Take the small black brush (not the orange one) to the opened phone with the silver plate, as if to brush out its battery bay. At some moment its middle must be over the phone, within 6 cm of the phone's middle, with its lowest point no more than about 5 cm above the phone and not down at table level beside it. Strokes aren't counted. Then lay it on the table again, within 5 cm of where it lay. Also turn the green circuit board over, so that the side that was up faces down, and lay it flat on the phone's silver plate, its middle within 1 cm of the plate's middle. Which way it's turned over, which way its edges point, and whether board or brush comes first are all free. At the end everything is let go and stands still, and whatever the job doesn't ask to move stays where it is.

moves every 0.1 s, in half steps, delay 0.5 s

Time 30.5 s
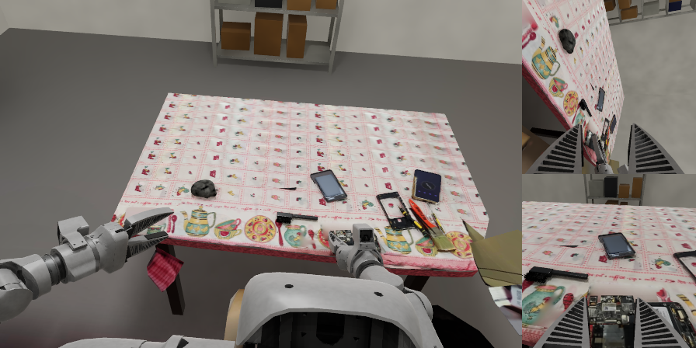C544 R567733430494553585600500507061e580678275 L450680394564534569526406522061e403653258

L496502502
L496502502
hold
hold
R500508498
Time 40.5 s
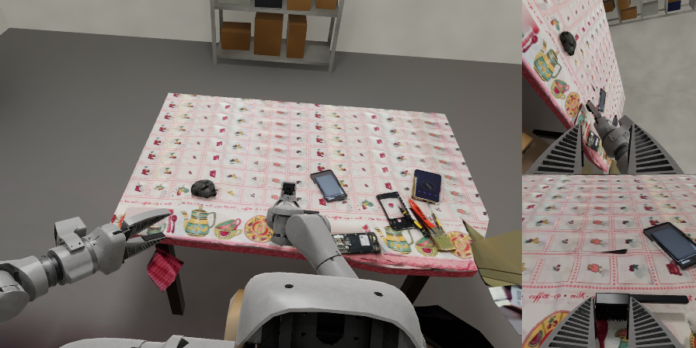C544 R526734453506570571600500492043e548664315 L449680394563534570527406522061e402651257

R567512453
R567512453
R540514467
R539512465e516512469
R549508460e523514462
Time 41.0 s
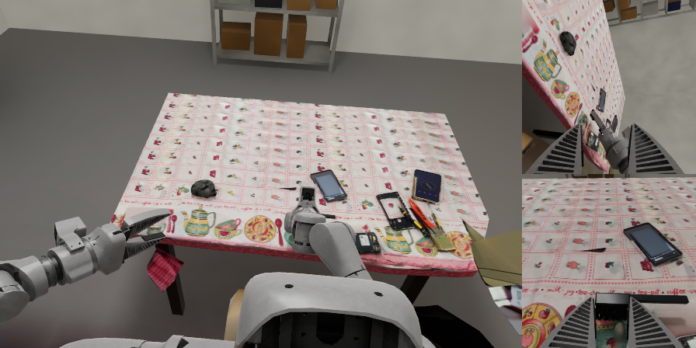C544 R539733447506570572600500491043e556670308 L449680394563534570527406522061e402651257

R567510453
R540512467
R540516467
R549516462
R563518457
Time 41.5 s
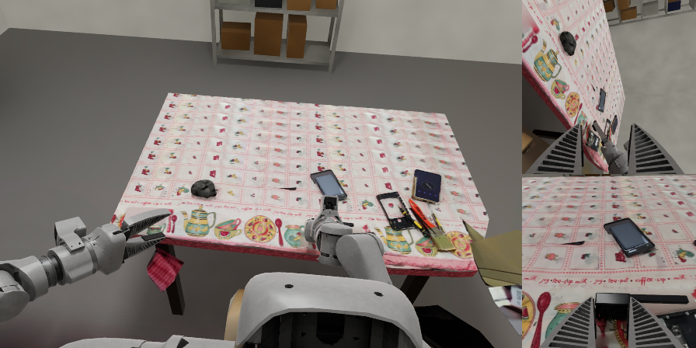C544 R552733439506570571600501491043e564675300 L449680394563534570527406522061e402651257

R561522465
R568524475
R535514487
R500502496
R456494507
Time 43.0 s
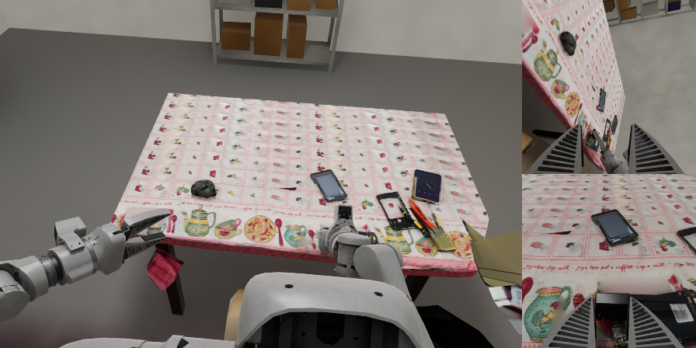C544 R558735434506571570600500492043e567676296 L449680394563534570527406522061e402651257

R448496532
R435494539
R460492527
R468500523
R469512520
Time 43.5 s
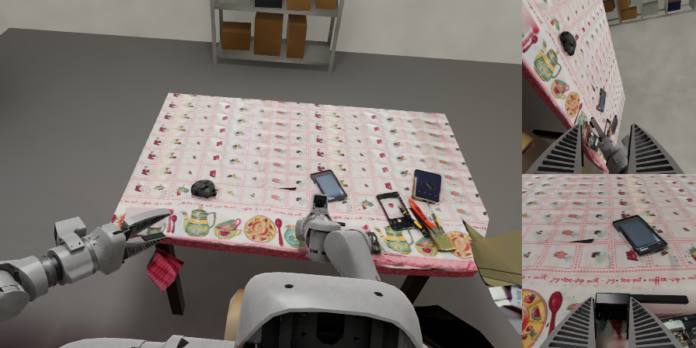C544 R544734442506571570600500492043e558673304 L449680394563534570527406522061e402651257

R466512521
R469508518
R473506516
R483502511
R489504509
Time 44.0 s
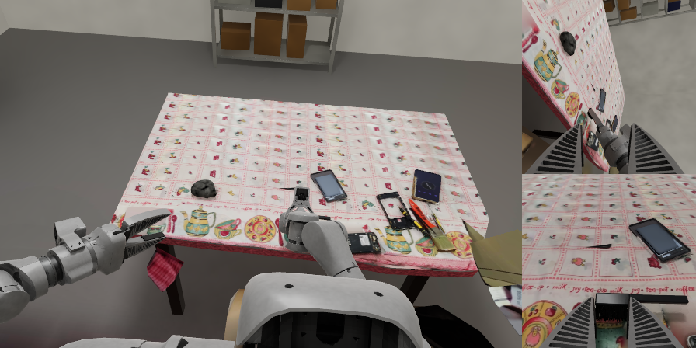C544 R533735448506571570600500491043e551668311 L449680394563534570527406522061e402651257

R492508507
R492508505
R492508505
R490508505
R492508505
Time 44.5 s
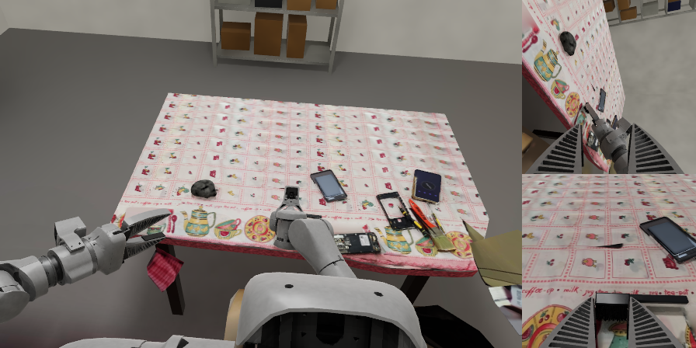C544 R528738452506571570600500491043e547665314 L449680394563534570527406522061e402651257

R494504504
R496500502
R496500500
R496500500
R496500500
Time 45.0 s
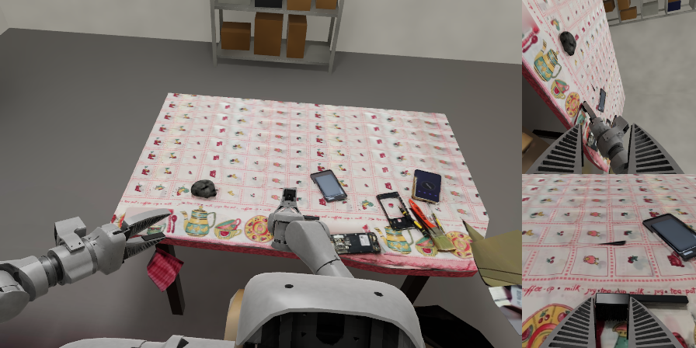C544 R526741452506571570600500491043e546664315 L449680394563534570527406522061e402651257

R496500500
hold
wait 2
R500500500500500500525
R500500500500500500525
R500500500500500500516
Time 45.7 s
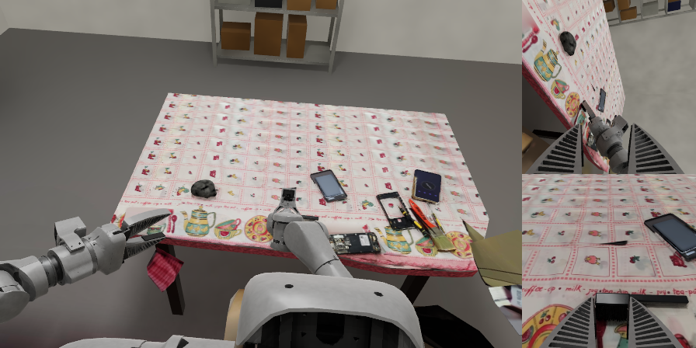C544 R526741453506571570600500492043e546663316 L449680394563534570527406522061e402651257

hold
hold
hold
hold
R500488500
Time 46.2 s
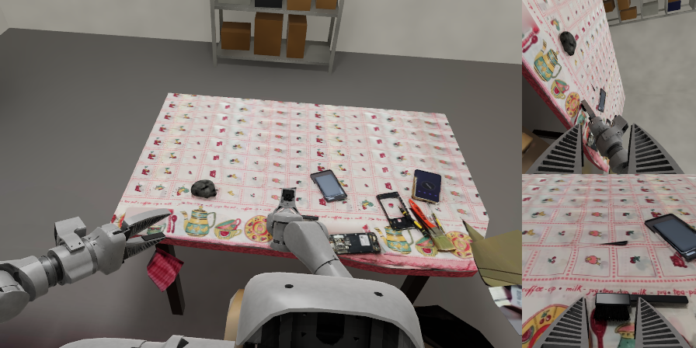C544 R526741453506571571600500492066e546663316 L449680394563534570527406522061e402651257

R500476498
R501442488
R500416476
R498424474
R496444474
R497476482
R497498488
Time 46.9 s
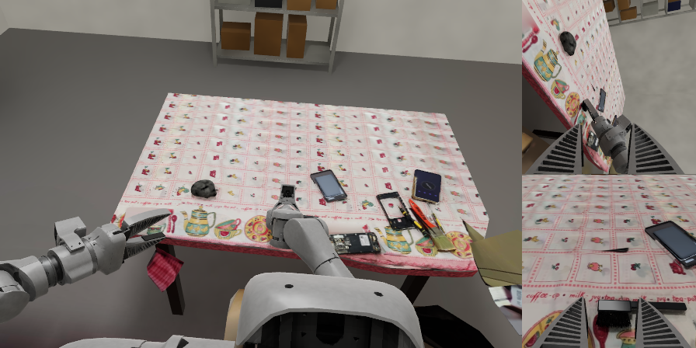C544 R525736454506570571600500492066e546664315 L449680394563534570527406522061e402651257

R499508492
R501508492
R501508492
R501508492
R502506496
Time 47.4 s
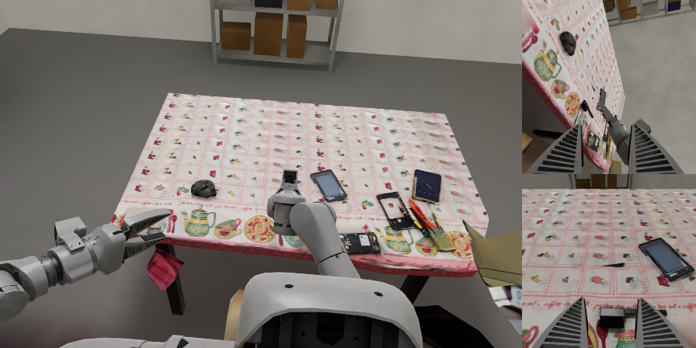C544 R525721450506570572600500492066e545665313 L449680394563534570527406522061e402651257

R502504498
hold
hold
hold
hold
hold
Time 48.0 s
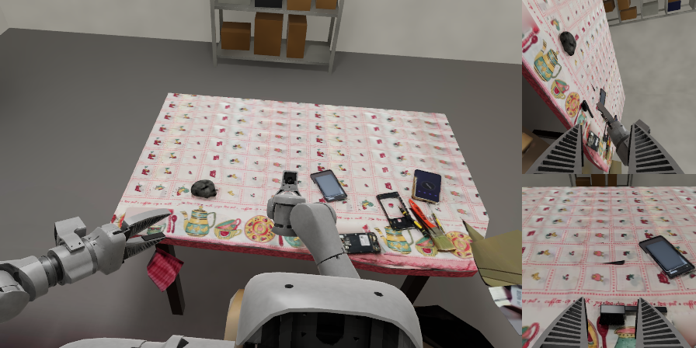C544 R525721449506570571600500492066e545665313 L449680394563534570527406522061e402651257

hold
hold
hold
hold
hold
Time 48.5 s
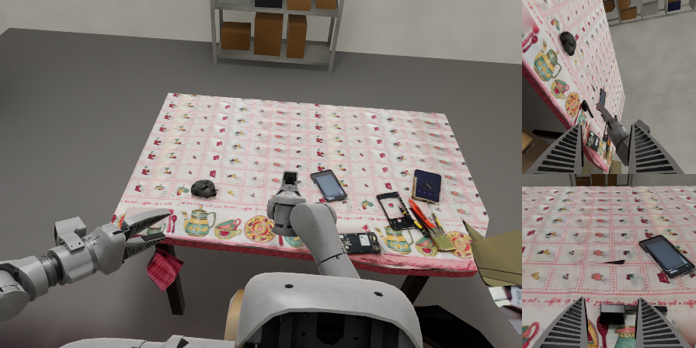C544 R525722449506570571600500492066e545665313 L449680394563534570527406522061e402651257

hold
hold
hold
hold
hold
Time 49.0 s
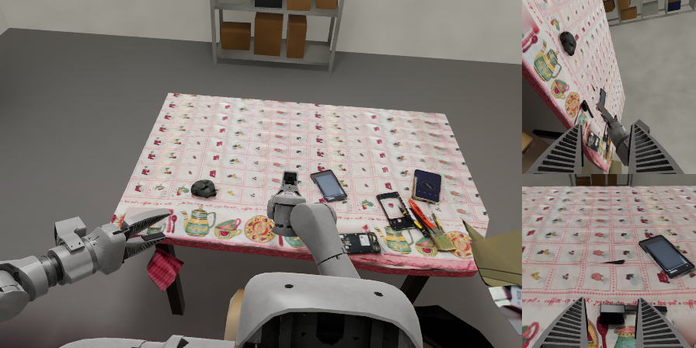C544 R525722449506570571600500492066e545665313 L449680394563534570527406522061e402651257

done
